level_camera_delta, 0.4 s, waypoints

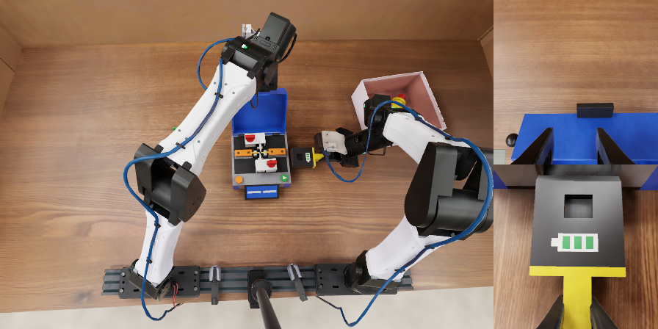R 223 754 267, -58 82 -1, -3 -1 100, 16. L 16 600 423, -5 85 52, 100 4 3, 29. Camera 787, 0 95 31, 100 0 0

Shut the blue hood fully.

R500500500500500500485 L515515507497499496531
